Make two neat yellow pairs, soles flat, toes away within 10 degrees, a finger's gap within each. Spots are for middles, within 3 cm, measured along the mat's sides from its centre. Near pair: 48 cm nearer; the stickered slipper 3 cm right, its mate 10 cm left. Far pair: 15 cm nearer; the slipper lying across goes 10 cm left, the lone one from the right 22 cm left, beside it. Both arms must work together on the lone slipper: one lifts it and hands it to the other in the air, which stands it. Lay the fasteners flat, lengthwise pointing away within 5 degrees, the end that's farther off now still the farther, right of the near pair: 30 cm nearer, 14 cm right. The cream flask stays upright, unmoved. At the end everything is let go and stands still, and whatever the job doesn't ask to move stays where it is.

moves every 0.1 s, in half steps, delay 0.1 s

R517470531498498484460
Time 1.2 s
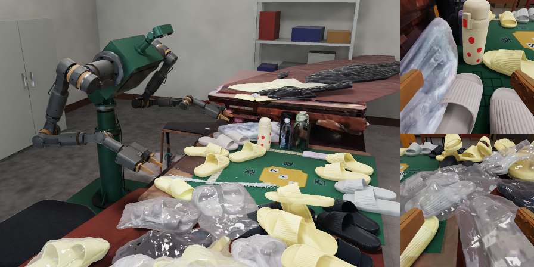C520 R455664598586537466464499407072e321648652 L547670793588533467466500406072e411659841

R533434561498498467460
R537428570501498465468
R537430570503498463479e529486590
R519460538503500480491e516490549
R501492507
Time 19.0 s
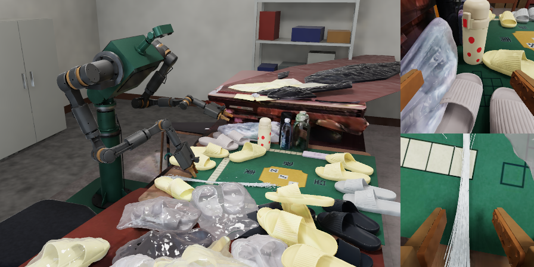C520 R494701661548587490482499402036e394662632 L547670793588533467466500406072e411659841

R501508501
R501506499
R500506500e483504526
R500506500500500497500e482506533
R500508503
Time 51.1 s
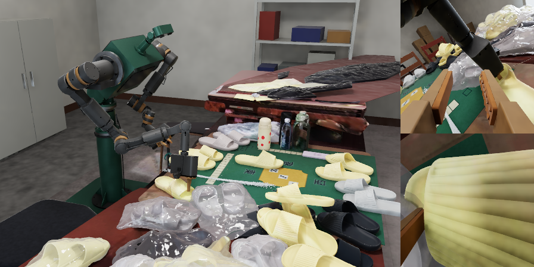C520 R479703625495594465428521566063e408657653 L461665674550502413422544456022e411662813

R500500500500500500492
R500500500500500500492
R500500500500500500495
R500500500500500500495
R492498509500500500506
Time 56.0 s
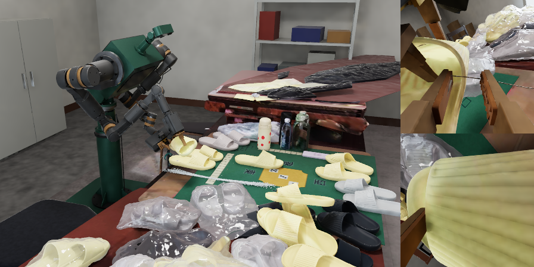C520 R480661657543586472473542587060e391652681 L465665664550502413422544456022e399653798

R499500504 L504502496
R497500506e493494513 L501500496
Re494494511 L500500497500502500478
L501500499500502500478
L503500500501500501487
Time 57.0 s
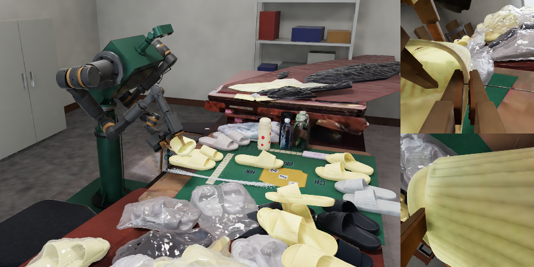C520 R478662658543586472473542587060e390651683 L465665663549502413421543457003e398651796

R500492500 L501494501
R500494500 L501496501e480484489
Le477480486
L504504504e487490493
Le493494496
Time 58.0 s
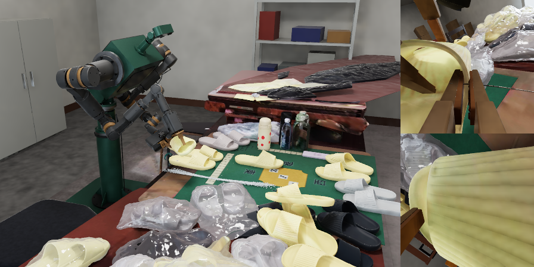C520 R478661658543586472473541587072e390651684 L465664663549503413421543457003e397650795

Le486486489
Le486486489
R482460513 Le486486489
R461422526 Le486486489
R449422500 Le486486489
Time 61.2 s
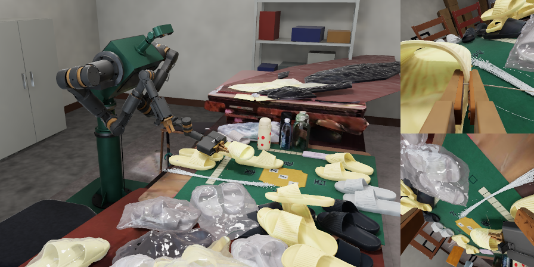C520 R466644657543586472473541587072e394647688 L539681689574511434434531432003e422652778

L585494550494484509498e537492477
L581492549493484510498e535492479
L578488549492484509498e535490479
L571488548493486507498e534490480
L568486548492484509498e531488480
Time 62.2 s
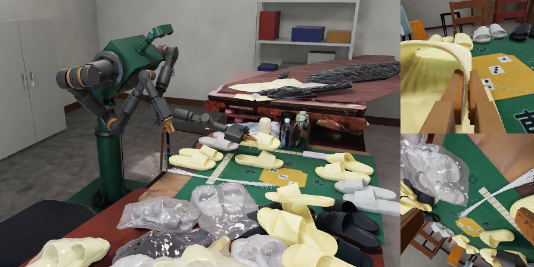C520 R466644657543586472473541587072e394647688 L576675715588517455453509412003e439646766

L538486535490486507498e521486484
L534488531490488507498e520486486
L530486527492490506498e518488487
L526488525492490506498e514488489
L521490521493490504498e513488490
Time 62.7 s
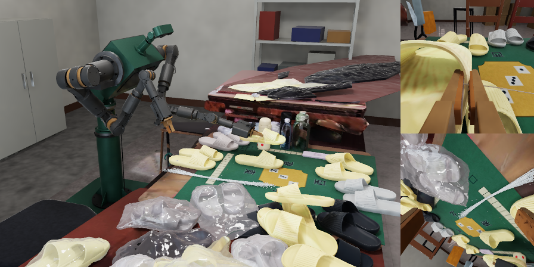C520 R466644657543586472473541587072e394647688 L586672723591520463463498407003e445642762

L518490518493492504498e511490491
L514492514493494504498e510492493
L511494511497496503498e507494496
L509498508499498501498e506496497
L504496504e503498497
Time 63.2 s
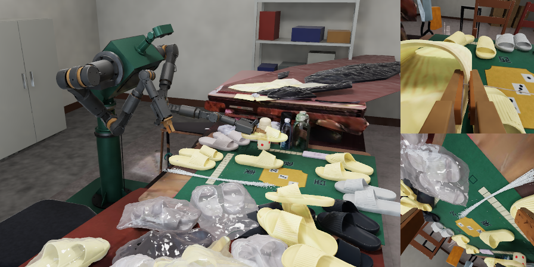C520 R466644657543586472473541587072e394647688 L590670727592521468469492405003e447639760

Le500498500
hold
hold
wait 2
L500512500499498501498
L500524500
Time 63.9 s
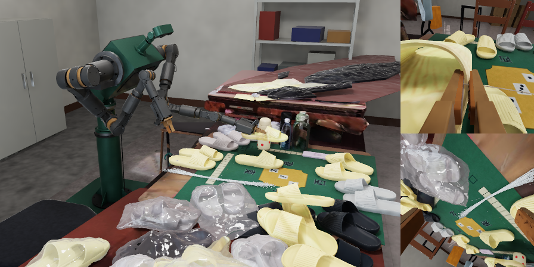C520 R466644657543586472473541587072e394647688 L590671728592522468469491405003e448639760

L500528500
L500528500499498501498
L500528500
L501528501
L501528499
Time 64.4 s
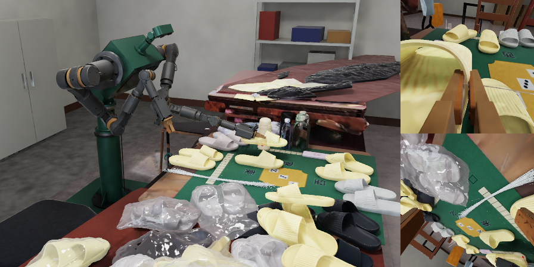C520 R466644657543586472473541587072e394647688 L590678727593522469471490405003e449638760

L500526500500498503498
L500526500
L501526499
L501526499
L500528500499498501498
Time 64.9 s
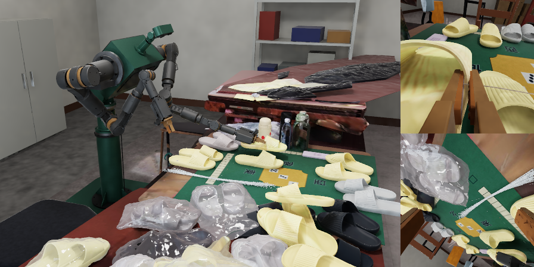C520 R466644657543586472473541587072e394647688 L590685727593523470472490405003e452638760

L500528500
L499528499
L500528500
L501526499500498503498
L501524499
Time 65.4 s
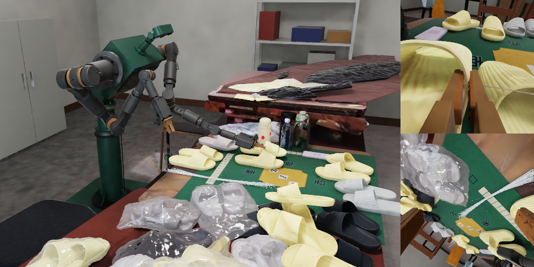C520 R466644657543586472473541587072e394647688 L590692727593524471473489404003e455638761

L500526500
L500524500
L501510501500500500516
L500502500500500500516e499508507
L500500500500500500509e497508506
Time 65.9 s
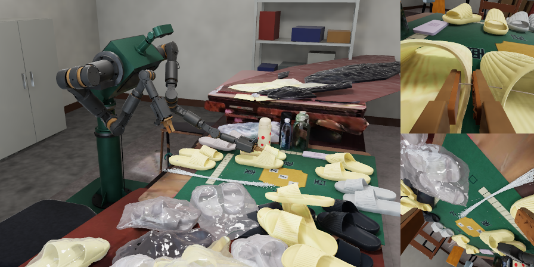C520 R466644657543586472473541587072e394647688 L590697727593524472474488404013e458638762

hold
hold
hold
L465474510
L428450522
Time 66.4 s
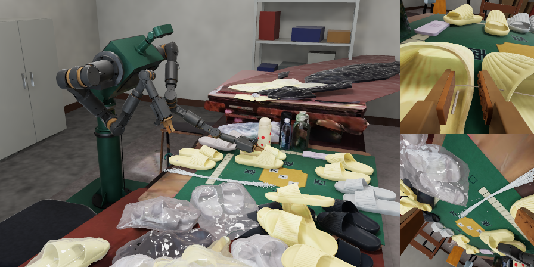C520 R466644657543586472473541587072e394647688 L589696728593524472474489404018e456639762

L435440517
L459436510
L482460507
L496488501
hold
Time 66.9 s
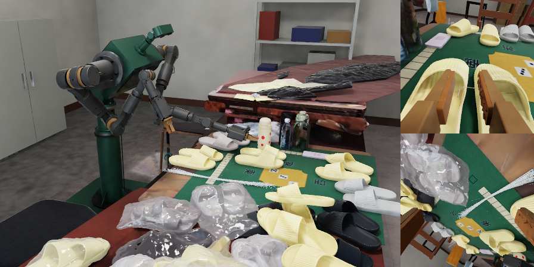C520 R466644657543586472473541587072e394647688 L579682731593523472474489404018e439639760

hold
hold
hold
hold
hold
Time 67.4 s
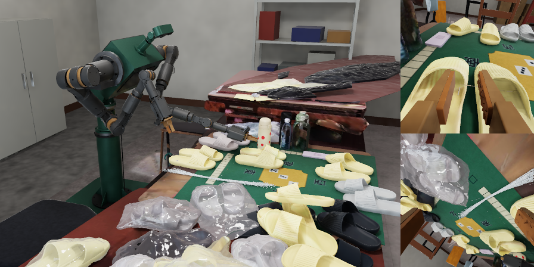C520 R466644657543586472473541587072e394647688 L579682731593524472474489404018e438639760

hold
hold
hold
hold
hold
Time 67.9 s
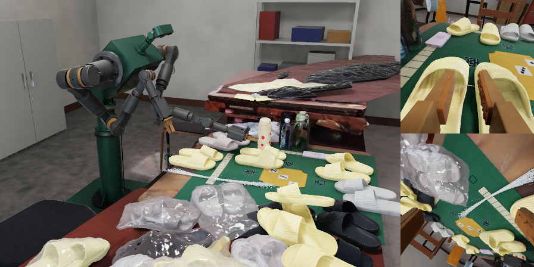C520 R466644657543586472473541587072e394647688 L579682731593524472474489404018e438639760

hold
hold
hold
hold
hold
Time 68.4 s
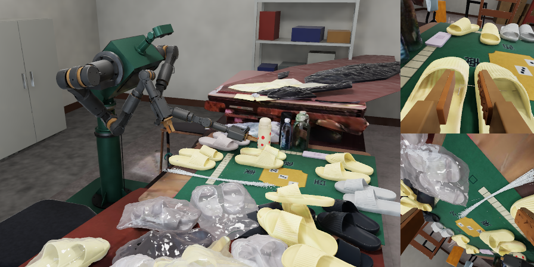C520 R466644657543586472473541587072e394647688 L579682731593524472474489404018e438639760

done
